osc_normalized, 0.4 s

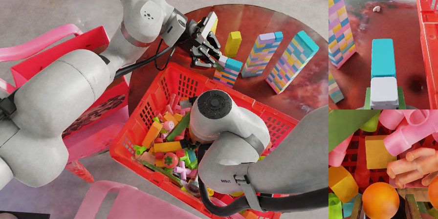R 313 -143 50, 0 0 -100, 34 -94 0, 46. L 542 -193 175, -33 -80 -50, -93 37 0, 24. Camera 102 -74 878, 37 6 -93, 6 -100 -4

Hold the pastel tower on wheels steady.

[-0.052, -0.024, 0.310, 0.034, 0.030, -0.064, -0.01, 0.000, 0.000, -0.011, 0.000, 0.000, 0.000, 1.00]
